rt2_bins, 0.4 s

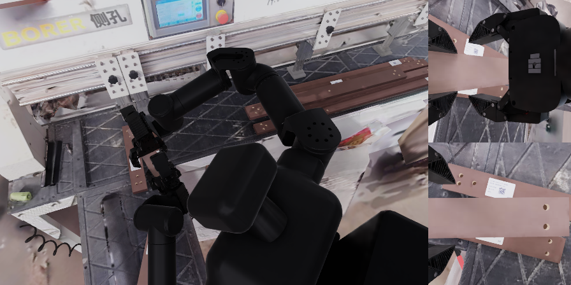R 483 -133 117, 12 -6 -99, -42 -91 0, 86. L 439 -112 118, 74 -34 -58, -42 -91 0, 56. Camera -1 179 1032, 30 -46 -84, -83 -55 0

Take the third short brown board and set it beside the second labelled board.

0 128 129 129 129 127 129 168 128 128 128 128 128 128 167
